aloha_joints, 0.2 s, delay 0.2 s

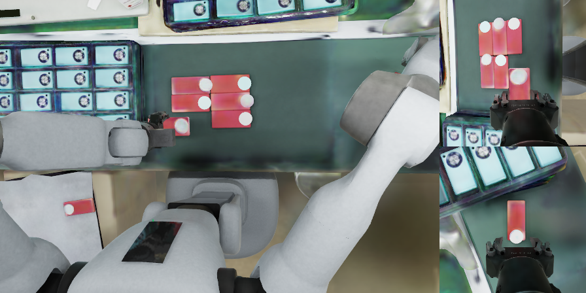R joints -140 -67 3 71 -92 -15 32, 421 -596 193, -5 -13 -99, -93 37 0, 72. L joints 125 80 -59 -126 -103 26 -10, 290 80 249, 9 -6 -99, -100 -1 -9, 55. Camera 310 -189 1215, -8 12 -99, -1 -99 -12
[2.184, 1.401, -1.025, -2.204, -1.795, 0.463, -0.170, 0.54, -2.443, -1.164, 0.055, 1.236, -1.604, -0.253, 0.565, 0.71]

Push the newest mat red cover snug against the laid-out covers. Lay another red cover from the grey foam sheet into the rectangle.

[2.369, 1.438, -1.074, -2.151, -1.812, 0.476, -0.364, 0.14, -2.446, -1.161, 0.058, 1.234, -1.605, -0.259, 0.566, 0.71]
